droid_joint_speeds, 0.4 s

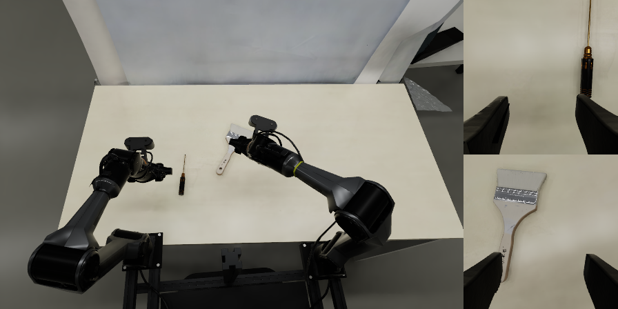R joints 45 93 -66 -27 48 81, 303 -56 179, 48 1 -87, -25 -96 -15, 69. L joints -9 66 -38 2 53 -11, 213 270 144, 28 0 -96, 7 -100 2, 58. Camera -119 13 953, 46 0 -89, 4 -100 2

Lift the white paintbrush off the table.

[0.28, 0.38, -0.29, -0.16, 0.15, 0.48, 0.39, -0.10, 0.34, -0.19, -0.04, 0.15, -0.06, 0.42]
